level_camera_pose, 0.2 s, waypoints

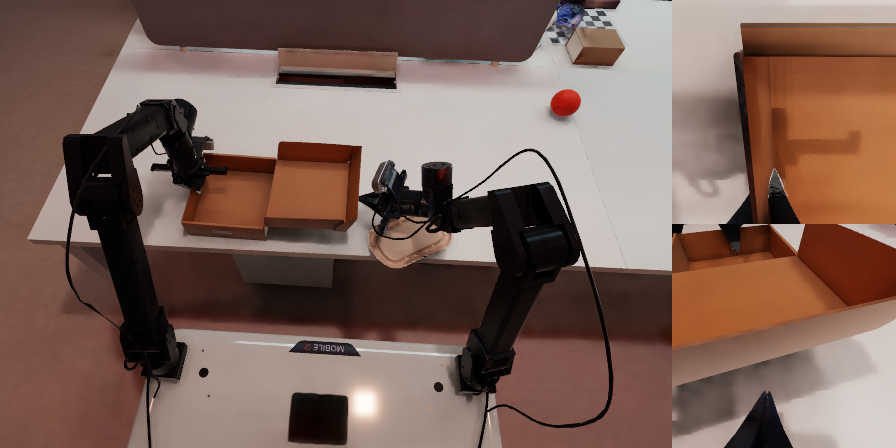R 76 761 512, -87 37 34, 37 2 93, 0. L -326 802 563, 0 100 -2, 100 0 -7, 2. Camera 828, 1 86 50, 100 -2 0
R519690378413537534537502593000 L418701391500600498600500493002

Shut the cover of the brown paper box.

R519692378413536535538502593000 L418701391500600498600500493000
